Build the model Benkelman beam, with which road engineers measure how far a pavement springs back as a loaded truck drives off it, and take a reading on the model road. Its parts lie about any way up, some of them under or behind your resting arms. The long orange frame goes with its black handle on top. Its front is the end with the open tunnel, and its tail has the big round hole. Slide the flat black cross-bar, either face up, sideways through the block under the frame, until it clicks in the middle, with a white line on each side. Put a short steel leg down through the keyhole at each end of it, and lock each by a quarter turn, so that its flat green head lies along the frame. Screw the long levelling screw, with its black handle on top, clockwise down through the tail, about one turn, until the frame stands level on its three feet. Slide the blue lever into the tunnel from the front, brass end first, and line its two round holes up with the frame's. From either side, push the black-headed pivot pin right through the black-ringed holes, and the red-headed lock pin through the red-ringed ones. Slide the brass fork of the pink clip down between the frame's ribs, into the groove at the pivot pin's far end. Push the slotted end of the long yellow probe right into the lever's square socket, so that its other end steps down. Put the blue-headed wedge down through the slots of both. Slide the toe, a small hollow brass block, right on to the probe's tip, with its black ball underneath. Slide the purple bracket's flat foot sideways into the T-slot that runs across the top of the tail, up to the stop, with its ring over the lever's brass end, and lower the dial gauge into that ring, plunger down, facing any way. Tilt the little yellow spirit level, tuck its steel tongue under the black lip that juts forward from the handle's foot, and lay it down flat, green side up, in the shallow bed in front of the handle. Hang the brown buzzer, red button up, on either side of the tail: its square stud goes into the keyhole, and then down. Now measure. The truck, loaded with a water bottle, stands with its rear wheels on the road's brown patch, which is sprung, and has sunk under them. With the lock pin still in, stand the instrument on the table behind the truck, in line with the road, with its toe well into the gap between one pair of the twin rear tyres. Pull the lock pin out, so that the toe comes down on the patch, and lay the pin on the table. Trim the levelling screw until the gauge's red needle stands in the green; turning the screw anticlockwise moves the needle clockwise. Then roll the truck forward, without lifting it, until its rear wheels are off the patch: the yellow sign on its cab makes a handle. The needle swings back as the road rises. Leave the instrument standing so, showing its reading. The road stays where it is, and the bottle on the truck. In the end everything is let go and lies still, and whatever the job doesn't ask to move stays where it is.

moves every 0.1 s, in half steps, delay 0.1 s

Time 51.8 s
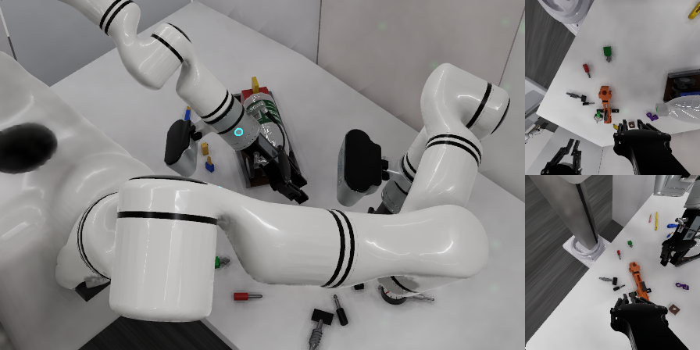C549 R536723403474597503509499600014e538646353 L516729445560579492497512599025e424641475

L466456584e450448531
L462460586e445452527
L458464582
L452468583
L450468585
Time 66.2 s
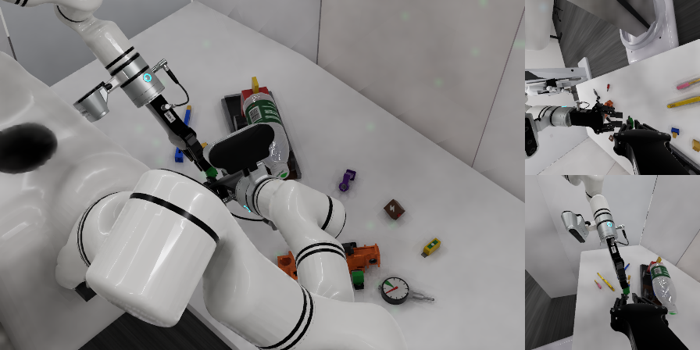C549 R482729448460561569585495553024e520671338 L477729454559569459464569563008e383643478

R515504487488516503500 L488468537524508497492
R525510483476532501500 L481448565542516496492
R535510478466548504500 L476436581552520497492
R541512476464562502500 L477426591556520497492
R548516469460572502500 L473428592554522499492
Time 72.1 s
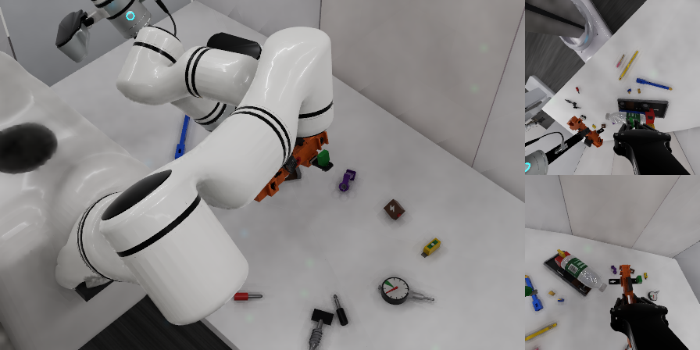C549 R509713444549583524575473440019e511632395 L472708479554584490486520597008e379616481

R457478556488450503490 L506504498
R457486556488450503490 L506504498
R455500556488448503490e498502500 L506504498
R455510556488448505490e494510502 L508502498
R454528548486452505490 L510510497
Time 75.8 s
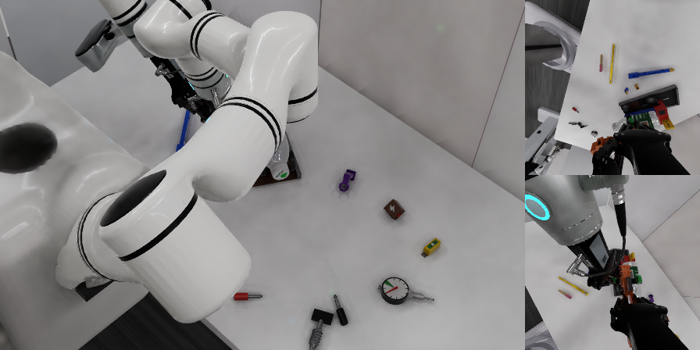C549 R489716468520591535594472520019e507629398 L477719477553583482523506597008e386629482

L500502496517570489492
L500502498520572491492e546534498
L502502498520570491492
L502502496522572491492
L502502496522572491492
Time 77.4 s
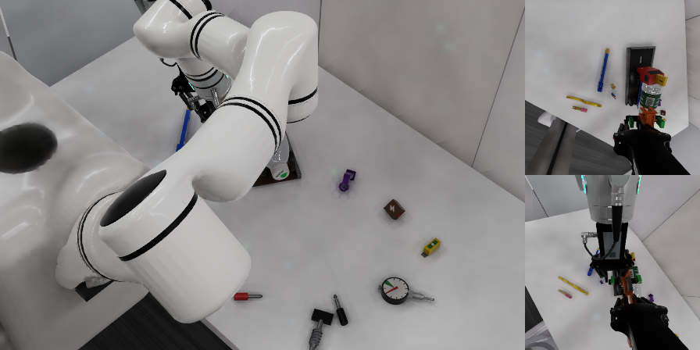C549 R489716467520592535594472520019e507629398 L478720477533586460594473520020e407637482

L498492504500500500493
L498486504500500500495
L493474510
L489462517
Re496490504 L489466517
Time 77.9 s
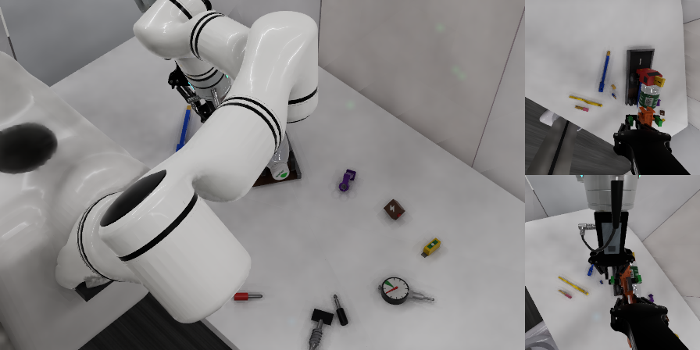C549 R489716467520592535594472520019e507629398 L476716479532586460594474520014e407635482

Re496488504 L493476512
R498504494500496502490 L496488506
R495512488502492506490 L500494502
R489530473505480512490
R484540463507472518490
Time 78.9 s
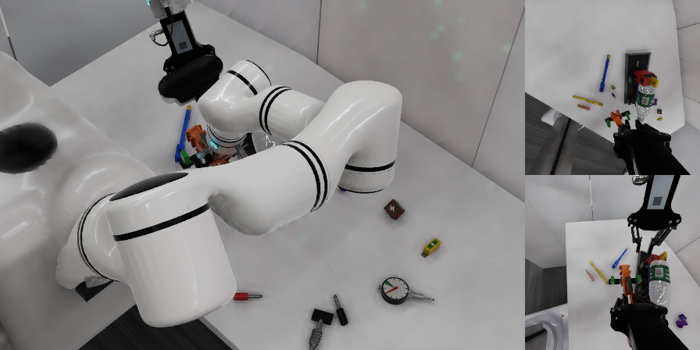C549 R481728457487589545584486552019e527638381 L475712481532586461594474520014e406633483

R477552447505468526490e523546435
R477552449503472526490
R476550455503476526490
R476548469501486522490
R477548475497496516490
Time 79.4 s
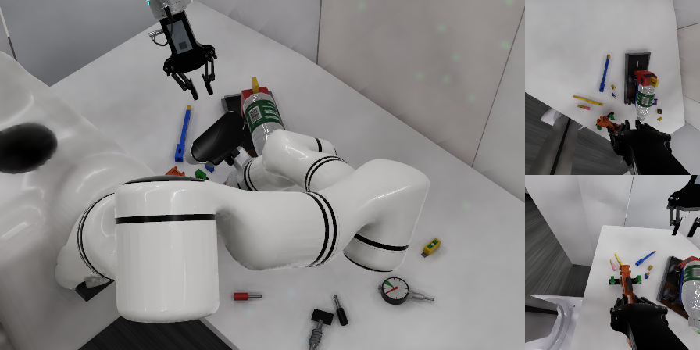C549 R476742444455579541562495578019e530652365 L475712481532586461594474520014e406633483

R483534487496500508490
R488522493496500504490
R492514498
R494514498
R494510498
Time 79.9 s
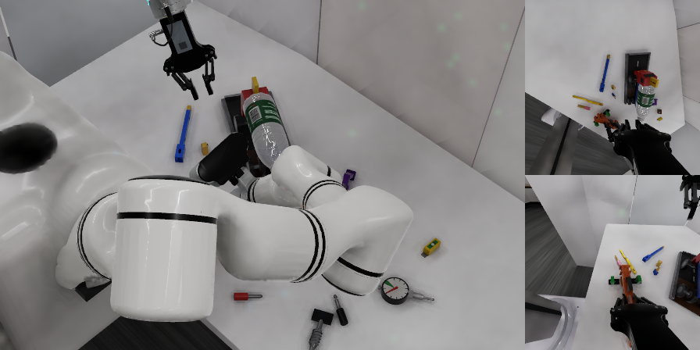C549 R474750442451578539561499579019e526659363 L475712481532586461594474520014e406633483

R494506498
R494502496
R496502496
R496502498
R496502498
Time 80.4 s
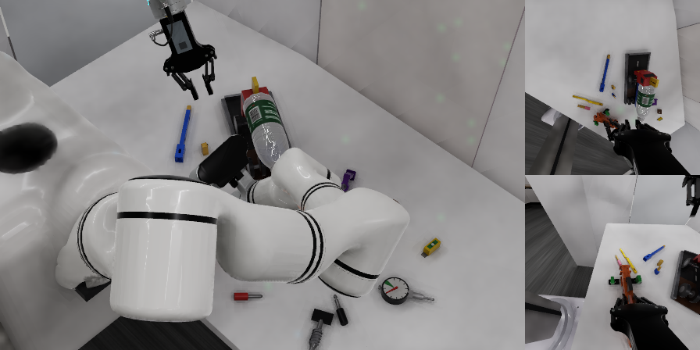C549 R474750442451578539561499579019e525660364 L475712481532586461594474520014e406633483

R496500498
hold
hold
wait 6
R502500500500500500514
hold
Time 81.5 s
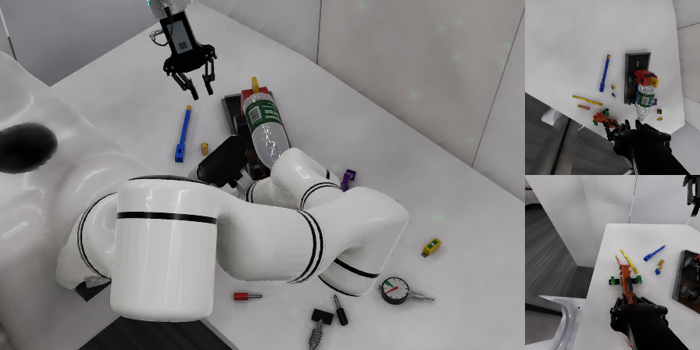C549 R473751442450578539561500579019e525660364 L475712481532586461594474520014e406633483

hold
R502500498500500500495
R506494496500500500493
R508490494500500500495
R515480487
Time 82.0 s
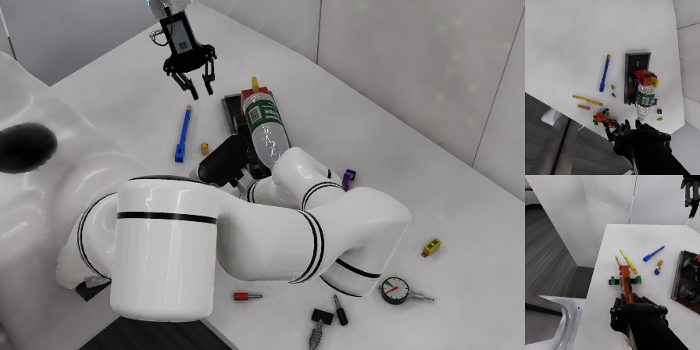C549 R473750442450577539561500579026e526660364 L475712481532586461594474520014e406633483

R521472481
R523476481
R519484485
R517494483496504498500
R519500481494510498500
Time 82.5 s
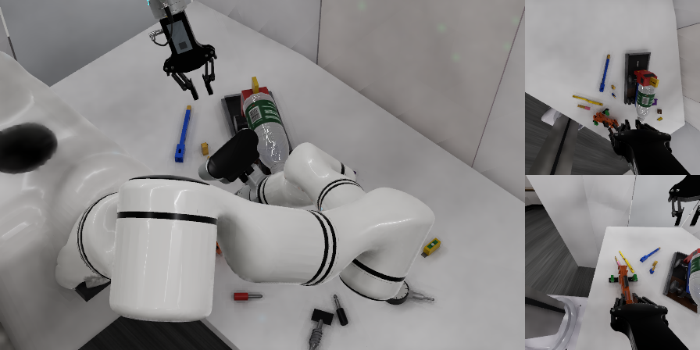C549 R477744438450578539562500579025e531655359 L475712481532586461594474520014e406633483

R533502472492516496500
R544502464490520495500
R558502457488524493500
R562502453486528491500
R569502446486532491500e524472453
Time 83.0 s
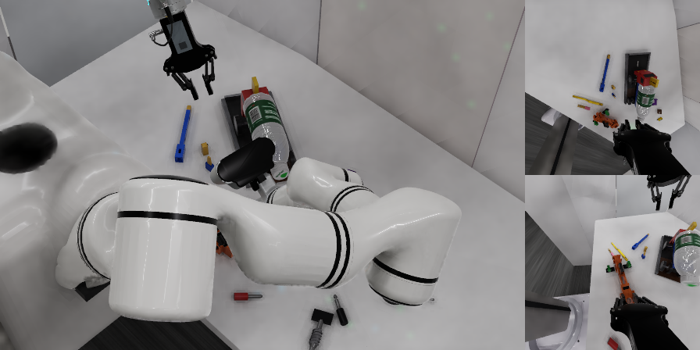C549 R487744430460583539576506565025e537649353 L475712481532586461594474520014e406633483

R573500444487532489500e517482443
R579504434485536489500
R579502432485538489500
R581502434487540489500
R579504432487540489500e494508428
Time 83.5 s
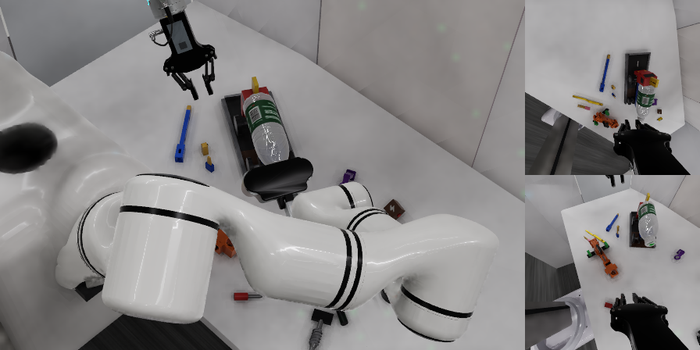C549 R505743415480590538593506535025e541643340 L475712481532586461594474520014e406633483

R573504434489538489500e488514431
R567504436489536491500
R548504453494526494500
R532502468496516494500
R513502483498508498500
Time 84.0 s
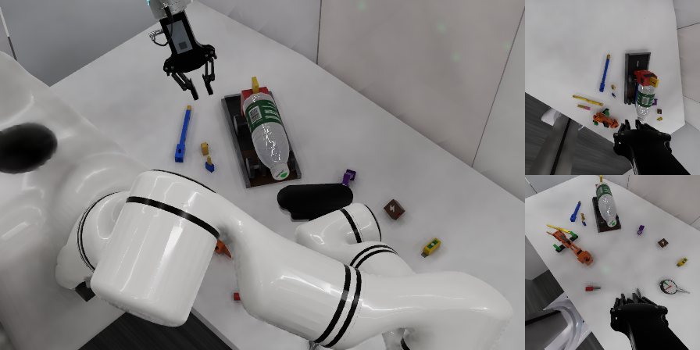C549 R520744402497594535600501506025e539644327 L475712481532586461594474520014e406633483

R504500494
hold
hold
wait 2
R500506502
R500512504
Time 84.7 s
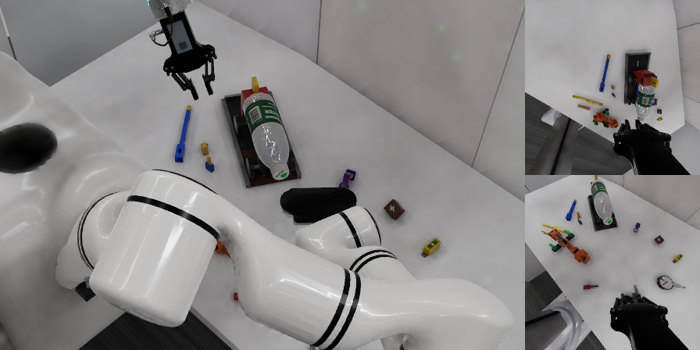C549 R521744401499594534600500504025e539644326 L475712481532586461594474520014e406633483

R497526510
R493534514
R493536514
R493534516
R493528512
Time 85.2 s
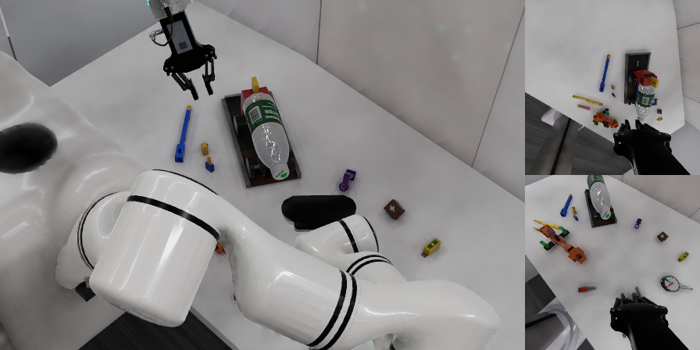C549 R522751403499594534600500503025e537649328 L475712481532586461594474520014e406633483

R493520510
R494510496
R497504484
R499502474
R502502470e492502470
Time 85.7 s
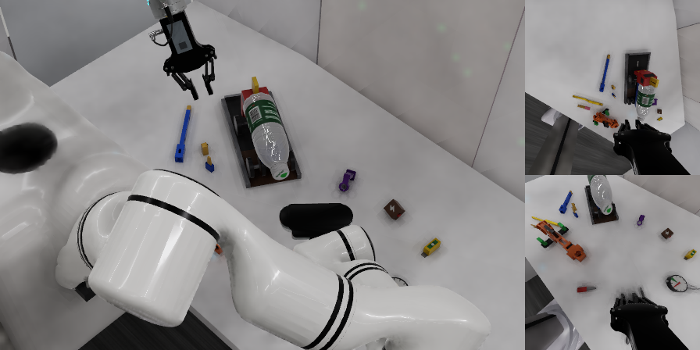C549 R521754402499594534600500503025e536651327 L475712481532586461594474520014e406633483

R500502470e490502468
R502502470
R503500472
R503500476
R499492486
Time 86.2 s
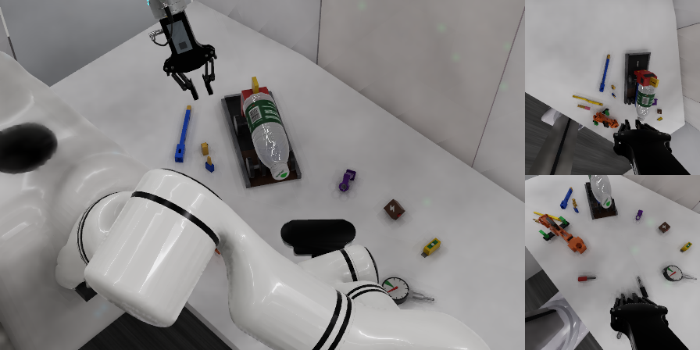C549 R521754395499594534600500503025e535650321 L475712481532586461594474520014e406633483

R500482496
R502466496
R503454486
R505452482
R505454482
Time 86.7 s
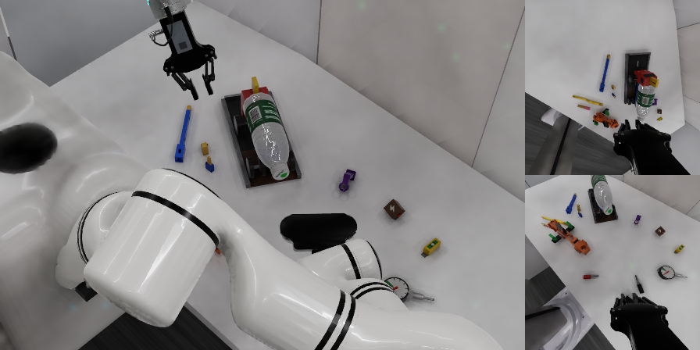C549 R521748393498594535600500504025e536645318 L475712481532586461594474520014e406633483

R505468484e499482482
R503480490e497492486
R499494490
hold
hold
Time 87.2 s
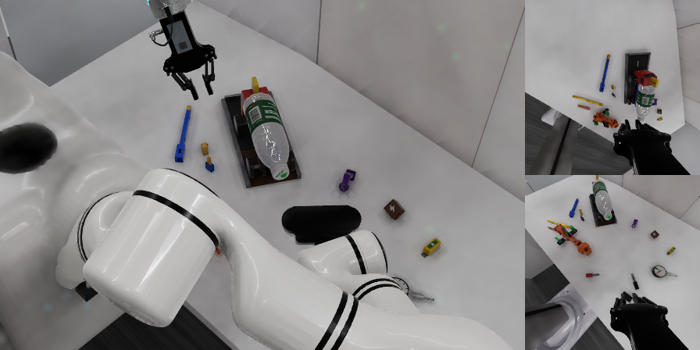C549 R522740391499594534600500504025e537641314 L475712481532586461594474520014e406632483

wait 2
L498492504
L494484508
L491472513500496500500
L487466513500494502500
L485494479499482510500
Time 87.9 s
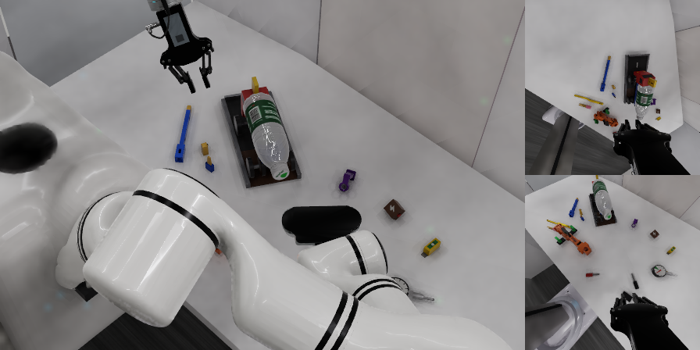C549 R522740390499594534600500504025e537640314 L473709482533586461594474521014e404631483

L487526447499470516500
L486552423499462518509
L488562421499456518509
L489566412499458518511
L491564412499458516506
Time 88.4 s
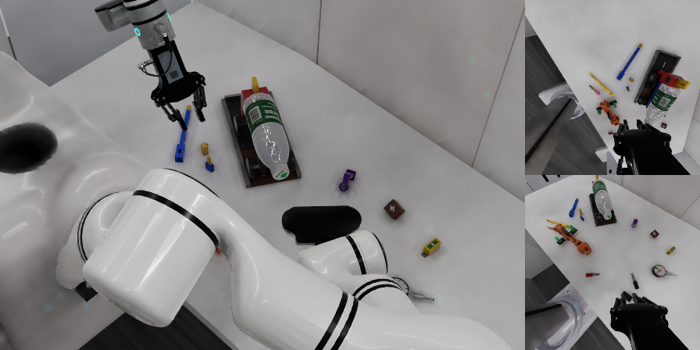C549 R522740390499594534600500504025e537640314 L470718466530590469584490553023e395631483

L495562412499458514509e512534495
L497562412501460514506e524548491
L504562432500476508505
L513558449500490502500
L513544475
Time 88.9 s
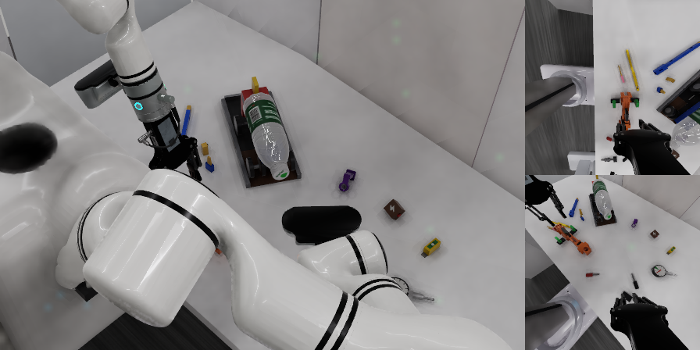C549 R522740390499594534600500504025e537640314 L469734447528594479562499578033e398639482

L509528484
L506514496
L502506496
hold
hold
